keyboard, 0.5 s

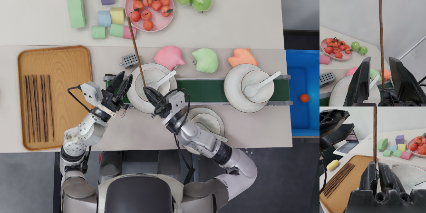R 18 711 130, -68 15 72, 71 38 60, 3. L -38 648 158, 51 2 86, 70 -59 -40, 26. Camera 934, 8 99 12, 100 -8 0

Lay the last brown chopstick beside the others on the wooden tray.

R> a2 r1 w1 x3 L> d7 r1 w10
